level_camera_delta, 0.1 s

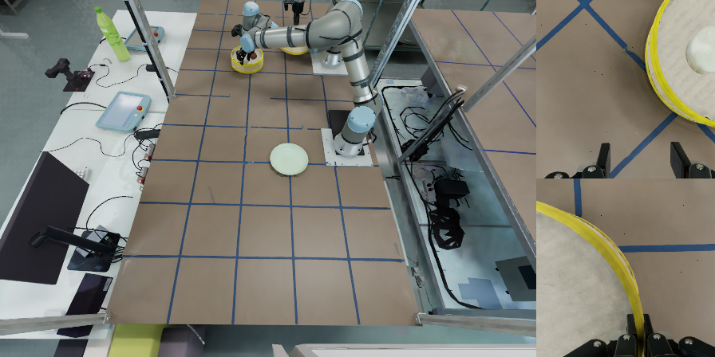R 220 890 1694, 0 100 0, 0 0 100, 8. L -110 875 1297, -16 98 15, 69 0 73, 54. Camera 1012, 3 88 48, 100 -4 0

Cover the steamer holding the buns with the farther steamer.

R441464478500500500492 L503498478500500500500
